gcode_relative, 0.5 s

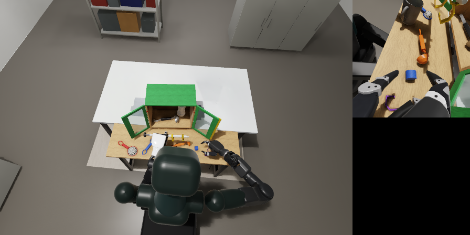R 354 -185 106, 7 75 -65, 93 19 31, 47, tips 21 62 204, 18 128 202, 3 69 135, -20 76 137, -43 84 138. L 395 60 171, 74 -39 -55, 61 5 79, 15, tips 7 93 183, 9 131 179, 20 97 133, 42 104 129, 65 111 125. Camera -82 -16 1277, 49 2 -87, 9 -100 2

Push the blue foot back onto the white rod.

T1 G91 G1 X12.1 Y2.7 Z-40.7 A-10.7 B-0.6 C-2.0 S45.8
T2 G91 G1 X0.0 Y0.0 Z0.0 A0.0 B0.0 C0.0 S0.0
